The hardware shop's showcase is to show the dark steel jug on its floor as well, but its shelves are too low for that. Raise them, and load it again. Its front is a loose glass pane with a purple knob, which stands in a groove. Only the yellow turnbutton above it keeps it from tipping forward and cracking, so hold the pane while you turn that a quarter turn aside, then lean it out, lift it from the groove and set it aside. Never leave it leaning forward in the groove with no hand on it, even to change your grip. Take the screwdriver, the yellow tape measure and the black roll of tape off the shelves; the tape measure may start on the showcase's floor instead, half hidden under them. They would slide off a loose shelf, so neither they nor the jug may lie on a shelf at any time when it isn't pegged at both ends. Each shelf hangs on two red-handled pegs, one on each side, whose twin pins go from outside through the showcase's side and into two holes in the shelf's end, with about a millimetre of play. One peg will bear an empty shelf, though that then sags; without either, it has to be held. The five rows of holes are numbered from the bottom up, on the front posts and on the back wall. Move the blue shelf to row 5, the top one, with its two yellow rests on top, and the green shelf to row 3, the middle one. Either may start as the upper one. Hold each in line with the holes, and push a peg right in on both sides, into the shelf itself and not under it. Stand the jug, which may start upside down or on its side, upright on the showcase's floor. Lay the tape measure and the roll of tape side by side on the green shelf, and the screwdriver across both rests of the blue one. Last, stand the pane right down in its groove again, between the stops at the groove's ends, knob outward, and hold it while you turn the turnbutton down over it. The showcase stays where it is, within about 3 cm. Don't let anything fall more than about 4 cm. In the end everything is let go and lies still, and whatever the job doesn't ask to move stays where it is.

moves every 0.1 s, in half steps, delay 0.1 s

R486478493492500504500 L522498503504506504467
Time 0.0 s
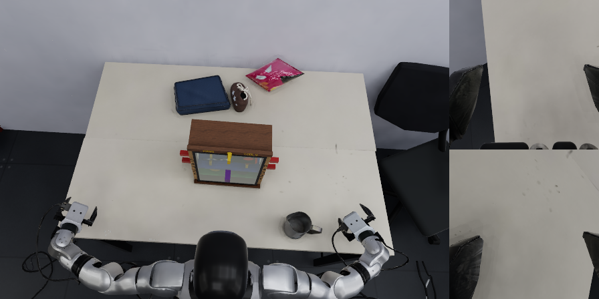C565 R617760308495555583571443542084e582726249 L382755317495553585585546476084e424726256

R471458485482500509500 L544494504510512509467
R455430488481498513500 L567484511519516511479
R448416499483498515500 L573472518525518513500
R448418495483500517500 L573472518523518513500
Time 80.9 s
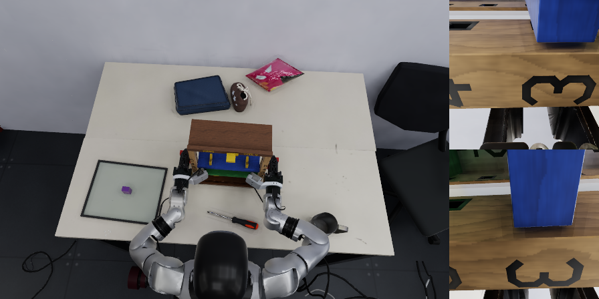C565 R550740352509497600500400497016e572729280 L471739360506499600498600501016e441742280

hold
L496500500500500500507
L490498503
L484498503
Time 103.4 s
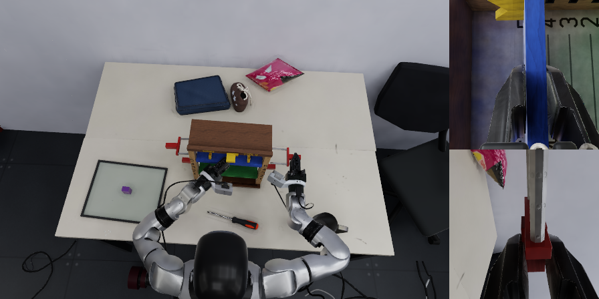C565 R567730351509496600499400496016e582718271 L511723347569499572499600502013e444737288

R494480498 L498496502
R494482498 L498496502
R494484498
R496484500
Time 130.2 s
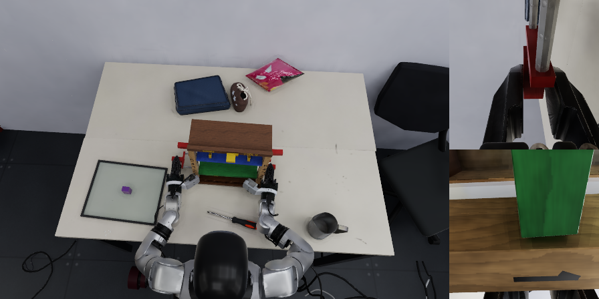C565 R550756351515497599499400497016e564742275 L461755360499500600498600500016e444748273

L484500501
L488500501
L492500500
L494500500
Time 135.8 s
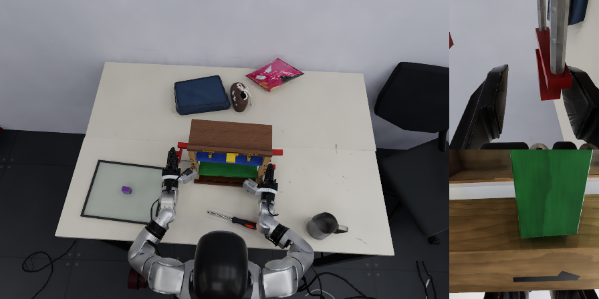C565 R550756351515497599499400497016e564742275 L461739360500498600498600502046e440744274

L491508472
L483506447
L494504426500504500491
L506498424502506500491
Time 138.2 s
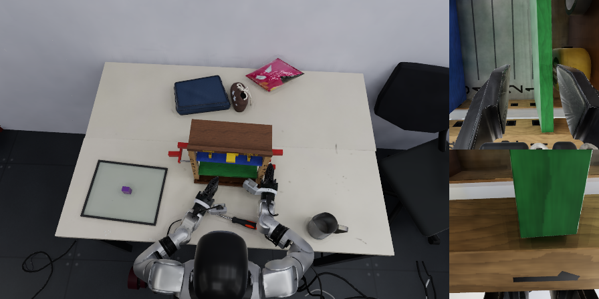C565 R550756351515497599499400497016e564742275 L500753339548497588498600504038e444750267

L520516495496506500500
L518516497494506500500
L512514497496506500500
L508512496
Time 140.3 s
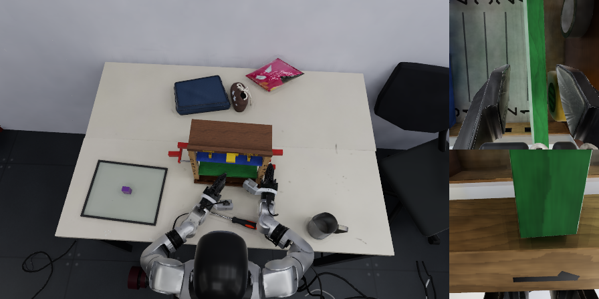C565 R550756351515497599499400497016e564742275 L507755343552498585498600503038e449751273

L511502521
L511500519
L511498517
L509496516
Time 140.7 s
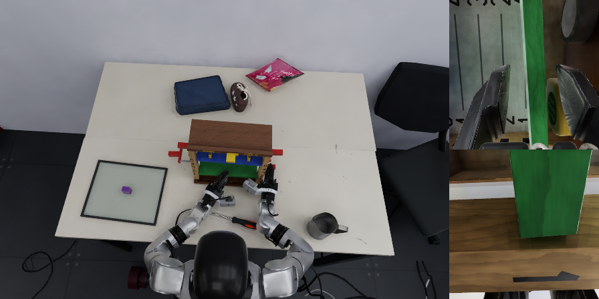C565 R550756351515497599499400497016e564742275 L509756346552499585498600502038e452750276

L509496516
L506496510
L502496506
L502494504
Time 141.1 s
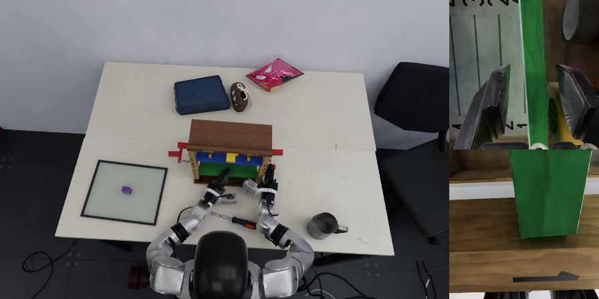C565 R550756351515497599499400497016e564742275 L510756348552500585498600502038e453750277

L502494504
L502494504
L502492504
L500494502500500500463
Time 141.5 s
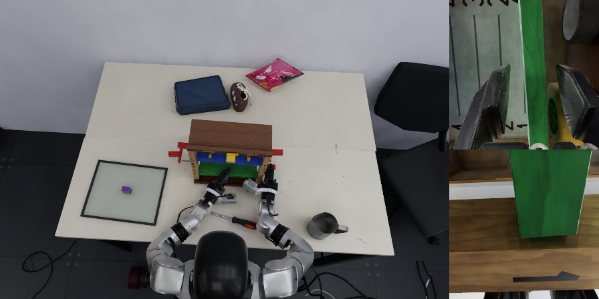C565 R550756351515497599499400497016e564742275 L510756349552499585497600502038e453750278

L500496502500500500463
L500498500500500500478
L500502500500500500488
L500502500500500500488
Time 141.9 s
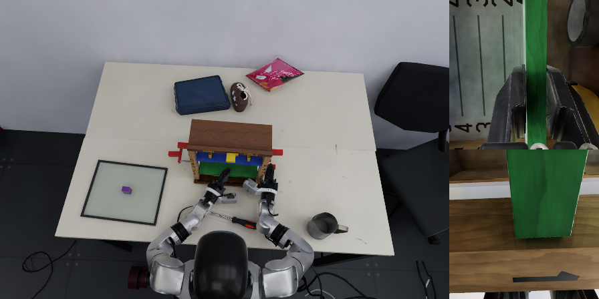C565 R550756351515497599499400497016e564742275 L510755349552499585498600503013e453750278

L498502500498500500488
L498500500
L500496498
L500496498
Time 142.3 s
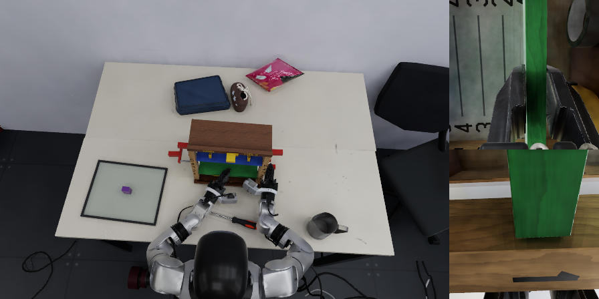C565 R550756351515497599499400497016e564742275 L510755349552499585498600502013e453750278

hold
hold
hold
R502500502500500500507 L498496500
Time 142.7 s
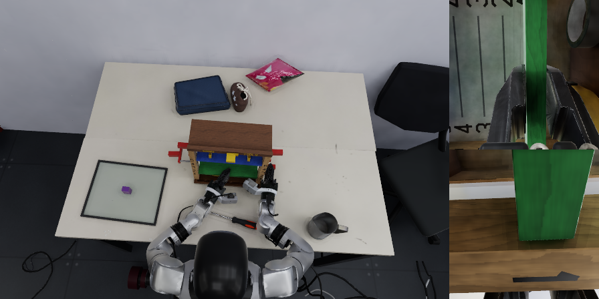C565 R550756351515497599499400497016e564742275 L510755349552500585498600501013e453750278

R502502502 L498496500
L498496500
hold
hold
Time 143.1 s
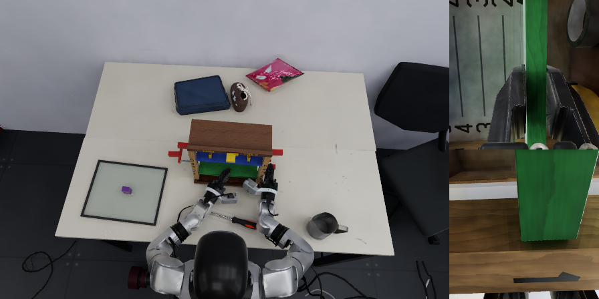C565 R550756351515497599499400497016e564742275 L510755348552500585498600501013e453750278

hold
R508502502
R514502499
R516502499
R522502499
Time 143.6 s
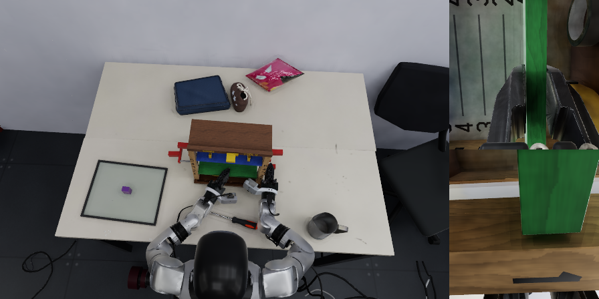C565 R550756352513497599500400497016e564742275 L510755348552500585498600501013e453750278

R526502497
R528502497
R532502496498506498500
R538502496498508496500
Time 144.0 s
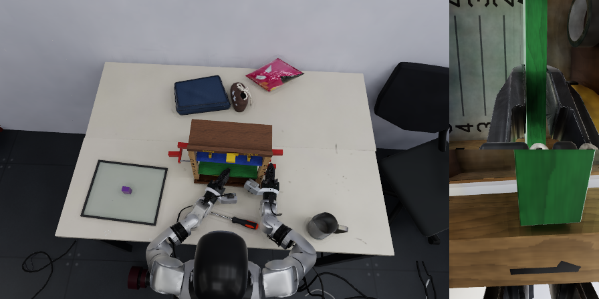C565 R550756352510497599501400497016e566741274 L510755348552500585498600501013e453750278

R540502496498510496500
R546502496500512496500
R552502495500512494500
R554502495500512494500
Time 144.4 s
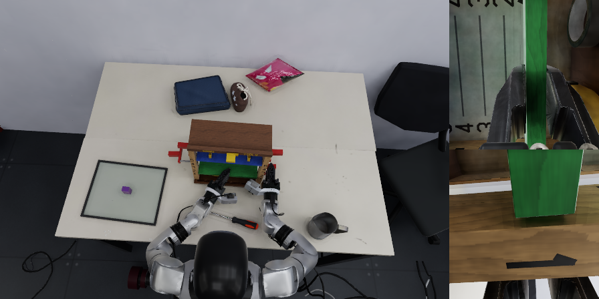C565 R550756352508497600503400497016e567741273 L510755348552500585498600501013e453750278

R558502495500516492500
R564502495500518492500
R540500496500508496500
R524502497
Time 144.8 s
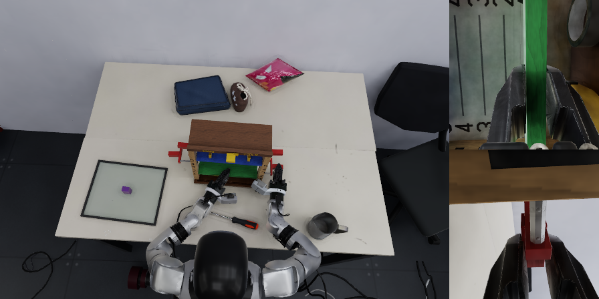C565 R558755351514497599500400497016e569740272 L510755348552500585498600501013e453750278

R526502497
R524502497
R520502497
R512504497
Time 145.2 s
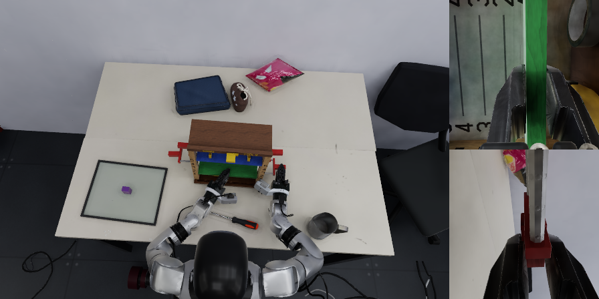C565 R560755351513497599500400497016e570739271 L510755348552500585498600501013e453750278

R512504497
R512504497
R510504497
R508502498
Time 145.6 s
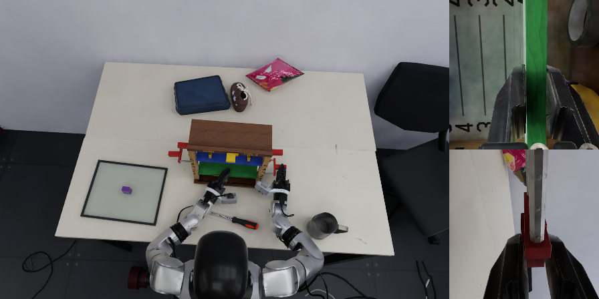C565 R560755351514496599500400496016e570739271 L510755348552500585498600501013e453750278

R506502498
R504504498
hold
hold
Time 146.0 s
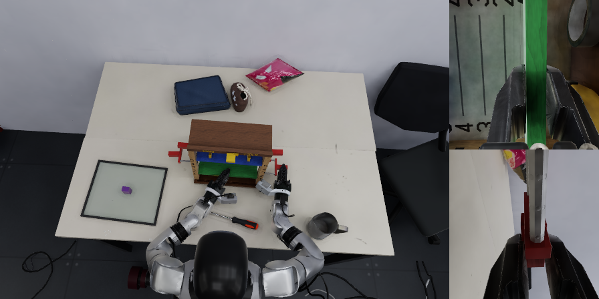C565 R561755350515496599499400496016e571739271 L510755348552500585498600501013e453750278

hold
R510502499498500500490 L502492496
R522500499 L499482490
R532500498 L501462490
R536500498 L500450494
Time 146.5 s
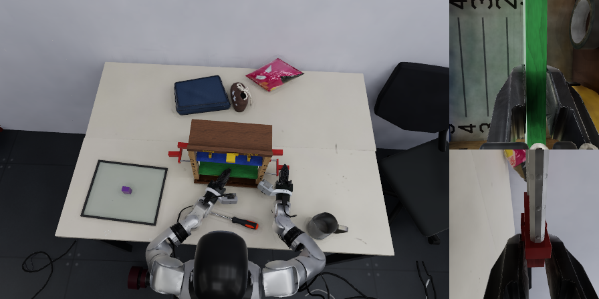C565 R564756350515497599499400497016e571738270 L510753348553500585498600501013e453750278

R524500499 L500442498
R512498499 L500436500
R500474500 L500442502
R500450500 L498448504
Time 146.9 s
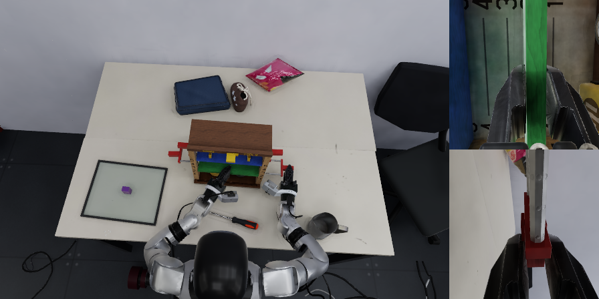C565 R567755350514497599499400497016e574736269 L510743347553501585498600501013e451748279

R496442500 L498466504
R494448500 L498482502
R496456500 L498494500
R498464502 L498496500
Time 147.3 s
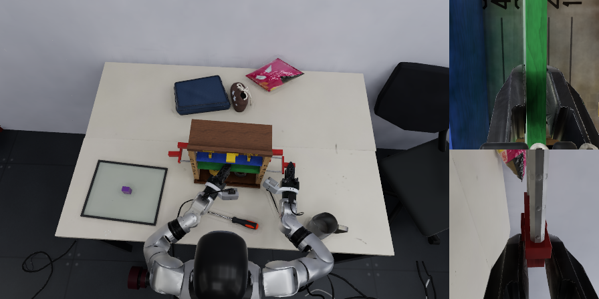C565 R566747350514498599499400498016e576733269 L510739348553500585498600501013e451748281

R498470502 L498496500
R498474502 L498496500
R500476502
R500476502
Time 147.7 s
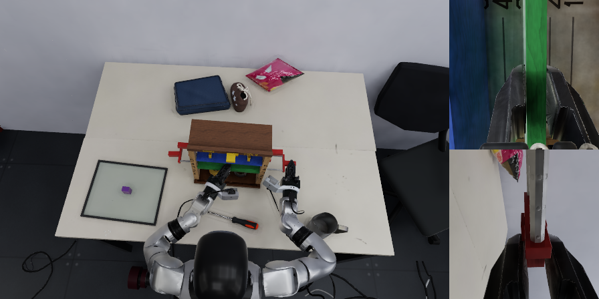C565 R566743350515498599499400498016e577732269 L510739348553500585498600501013e451747281

R500476502
R500480502
R500484502
R500490502
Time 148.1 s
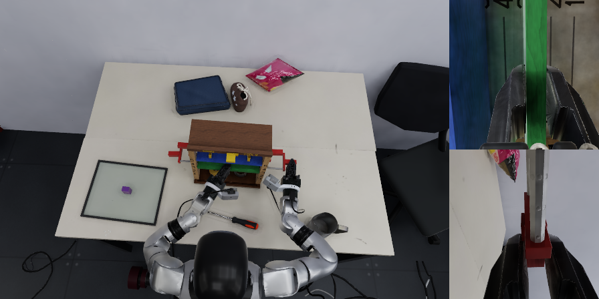C565 R566741350515498599500400498016e577731269 L510739348553500585498600501013e451747281

R502492502
R502492502
R502492502
R500494502
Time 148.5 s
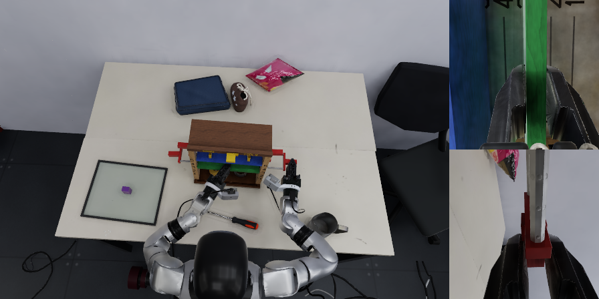C565 R566740350515498599499400498016e577730269 L510739348553500585498600502013e451747281

hold
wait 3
R494500500 L500500502
R490500501 L500500504502498500490
R486500501 L500500504
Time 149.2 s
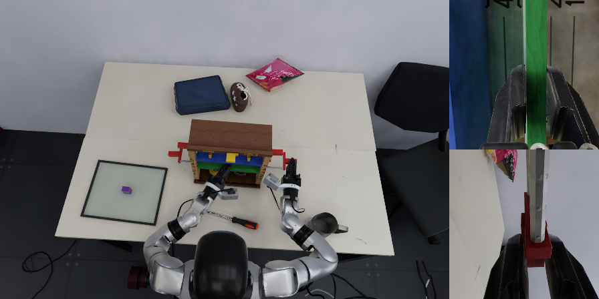C565 R566739350515497599500400497016e577730270 L510739348552500585498600502013e451747281

R484504501
R482504501
R482504501
R484504499
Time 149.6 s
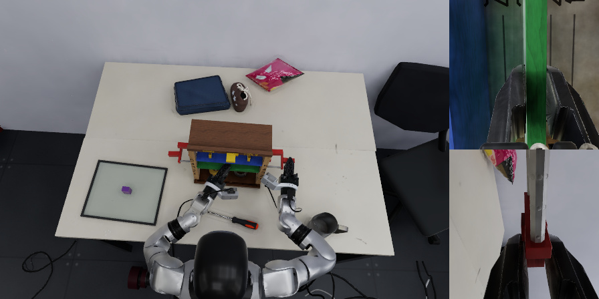C565 R564739350515497599500400497016e576731271 L510739348552499585498600502013e451748281

R482502499
R476502501
R476502501
R472502501500496500507
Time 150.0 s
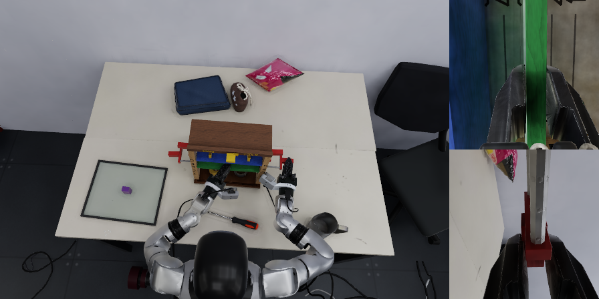C565 R562740350516498599499400498016e575732272 L510739348552499586498600502013e451748281

R480500501
R480500501
R480500499
R478500499
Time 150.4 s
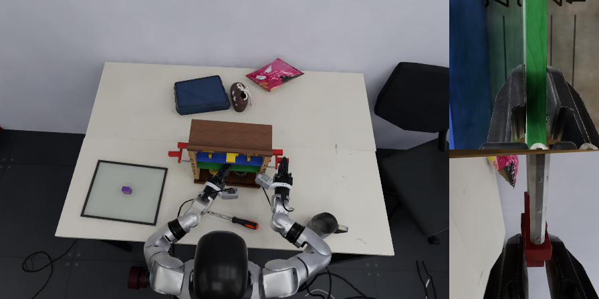C565 R559740351516498599500400498016e574733274 L510739348552499585498600502013e451748281

R478500501
R480502501
R480500499
R480500499
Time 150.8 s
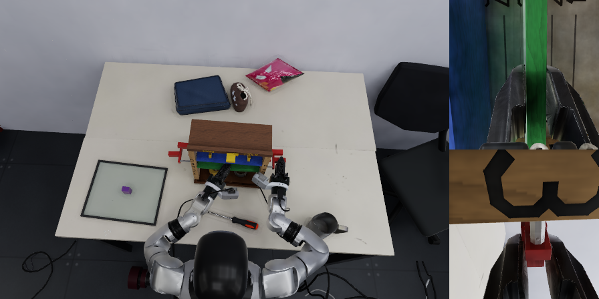C565 R556740351516498599500400498016e573733275 L510739348552499586498600503013e451748281

R480500499
R478500501
R480500501
R478502501
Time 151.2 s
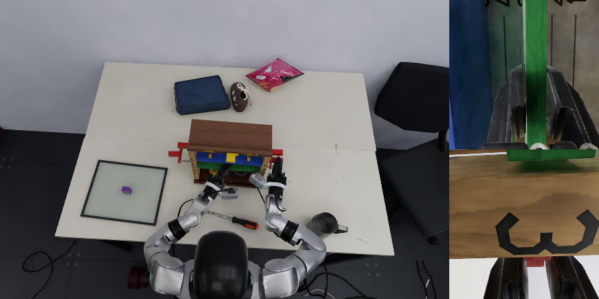C565 R554740351516498599500400498016e571734277 L510739348552499586498600503013e451748281

R480500501
R480500501
R482500499
R480500499
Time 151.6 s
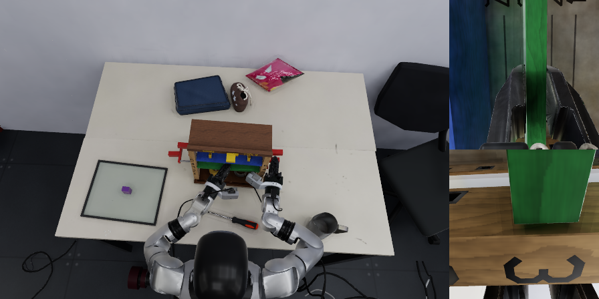C565 R551740351516498599500400498016e569735279 L510739348552499586498600503013e451748281

R482500501
R482500501
R484500501
R484500501502494500500
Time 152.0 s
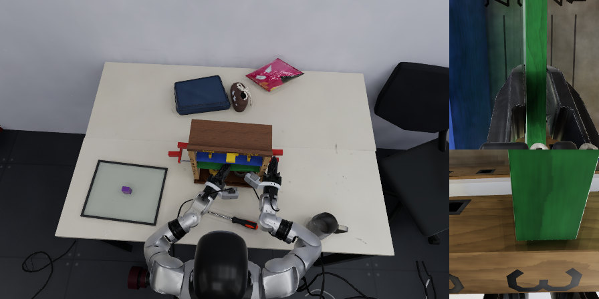C565 R550739351518498598499400498016e568735279 L510739348552499586498600503013e451748281

R484500501502494500500
R484500501502494500500
R484500501502494500500
R484500501502494500500
R484500501
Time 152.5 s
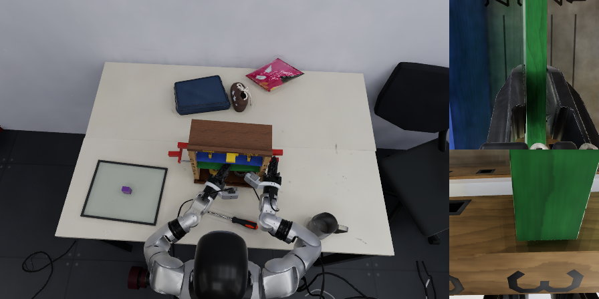C565 R550739351518497598498400497016e568735280 L510739348552499586498600502013e451748281

R484500501
R484502501
R484502501500494502514 L500504500500500500533
R486500501500494502512 L500508500500500500533
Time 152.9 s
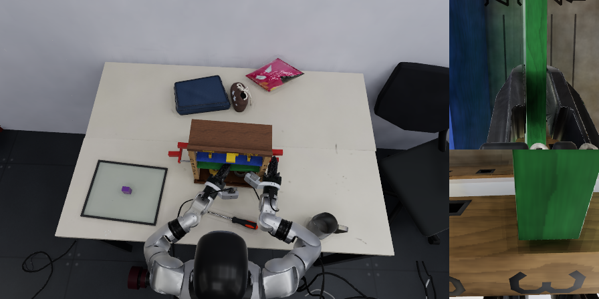C565 R548740352514497599499400497020e568735279 L510739348552499586498600503019e451748281

R507500474500500500508 L500512500500500502526
R517500449 L500516500498500502507
R510502427500500500509 L498516500
R496498420500496500508 L498514500
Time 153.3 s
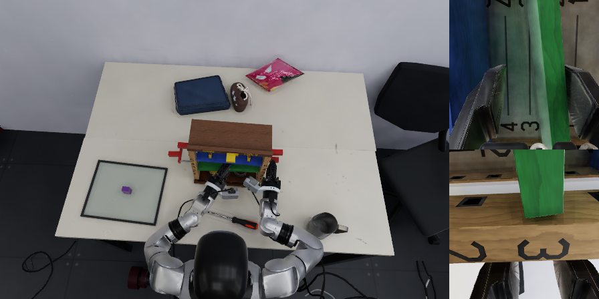C565 R549740345514498599499400498031e570736276 L510739349552497586499600504044e452748281

R490498428500496500505 L498512498
R480500429500492498500 L498512500
R470504427500488498500e502514468 L498512498
R466506428500486498500e500516468 L498512498
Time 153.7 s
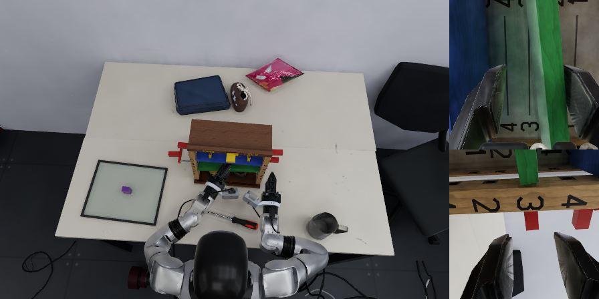C565 R546739334509497600499400497036e572736272 L510739348552497585499600504044e451748281

R449504445500480500500 L485512483
R430504461500470500500 L472506467
R439510473498472498500 L472498467
R435514483496470498500e493514484 L464488468504498498500
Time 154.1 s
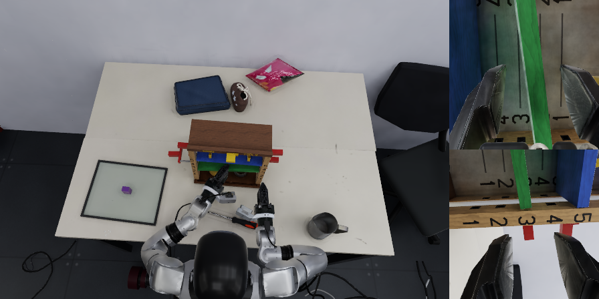C565 R537739326496495600500400495036e572738269 L508742345553500585497600501044e449748277

R424510494496466498500e489516489 L452490468504494498500
R438508499498472498500 L457490474502494498500
R444506509500474496500 L447486487504486498500
R445510517498474498500 L430488496504478498500
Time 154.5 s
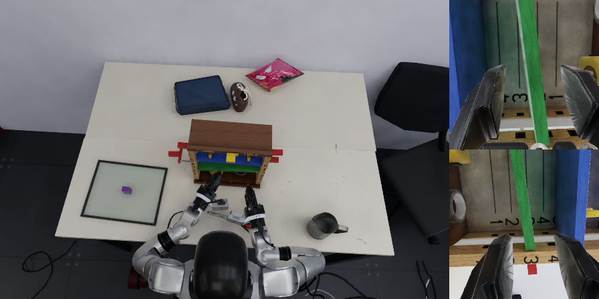C565 R526740326478496597500400495036e570740269 L501742339551500586498600501044e443748271

R451514517496478498500 L430492498502478500500
R460516536494480500500 L430486500504476500500
R465514556494482500500 L424488500504476500500
R475514551494486500500 L434492499502478500500
